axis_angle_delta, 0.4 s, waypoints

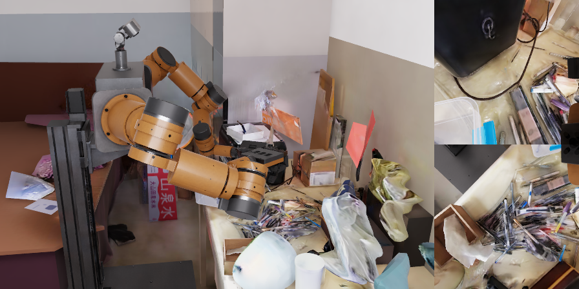R 462 -53 217, -1 18 -98, -100 0 1, 31, tips -97 -79 144, -91 -108 147, -67 -125 145, -37 -90 42, -19 -109 33. L 513 80 144, 34 15 -93, 94 -6 34, 8, tips -97 83 139, -83 96 139, -52 100 132, -37 90 42, -18 109 35. Camera 32 -1706 984, 13 93 -34, 99 -14 0

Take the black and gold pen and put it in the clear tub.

right position: 0.5 1.0 0.1; rotation: -0.28 0.96 -0.03 17.5; gripper: 3.0; thumb: 0.0 -0.1 -0.1; index: 0.0 0.0 0.0; middle: -0.1 -0.1 0.0; ring: 0.0 0.0 0.0; little: 0.0 0.0 0.0
left position: -3.2 -0.4 3.0; rotation: -0.08 -0.97 -0.24 13.0; gripper: 0.7; thumb: 0.0 -0.1 0.1; index: 0.0 0.0 0.0; middle: 0.0 -0.1 0.0; ring: 0.0 0.0 0.1; little: 0.0 0.1 0.0
